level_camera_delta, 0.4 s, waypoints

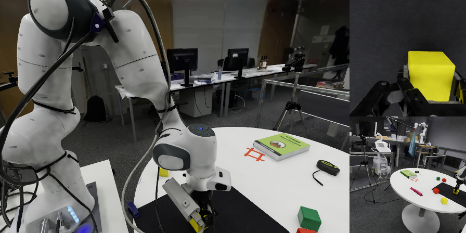R 69 547 403, -1 100 -2, -50 1 86, 51. Camera 584, -1 38 93, 100 3 0

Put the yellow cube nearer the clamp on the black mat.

R504508500502498499460
